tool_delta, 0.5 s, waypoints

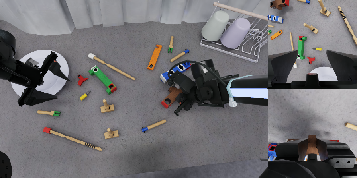R 182 697 251, -22 95 24, -71 1 -70, 18. L -218 562 234, 53 85 4, -61 40 -69, 65. Camera 756, 1 92 38, 100 -1 0

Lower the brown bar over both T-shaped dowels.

R392602449479498442482 L501498501500500501501
